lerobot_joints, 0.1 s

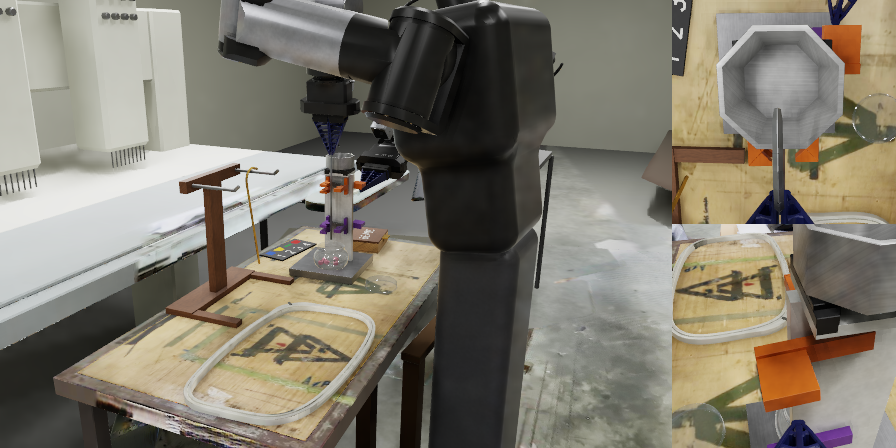R joints -43 -88 70 -104 9 -52 -34, 272 -142 176, 0 95 -31, 100 0 0, 0. L joints -108 39 -67 -103 101 86 76, 294 -49 275, 4 -17 -99, -98 -19 0, 4. Camera -344 993 497, 49 -82 -30, -86 -52 0
{"right_j1.pos": -42.5, "right_j2.pos": -87.8, "right_j3.pos": 70.5, "right_j4.pos": -104.2, "right_j5.pos": 8.8, "right_j6.pos": -51.9, "right_j7.pos": -34.5, "right_grip.pos": 0, "left_j1.pos": -107.9, "left_j2.pos": 38.9, "left_j3.pos": -66.8, "left_j4.pos": -103.4, "left_j5.pos": 101.3, "left_j6.pos": 85.8, "left_j7.pos": 75.8, "left_grip.pos": 4}

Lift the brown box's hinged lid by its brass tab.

{"right_j1.pos": -42.2, "right_j2.pos": -87.6, "right_j3.pos": 70.5, "right_j4.pos": -102.5, "right_j5.pos": 8.6, "right_j6.pos": -53.5, "right_j7.pos": -35.1, "right_grip.pos": 0, "left_j1.pos": -107.9, "left_j2.pos": 38.9, "left_j3.pos": -66.8, "left_j4.pos": -103.4, "left_j5.pos": 101.3, "left_j6.pos": 85.8, "left_j7.pos": 75.8, "left_grip.pos": 0}
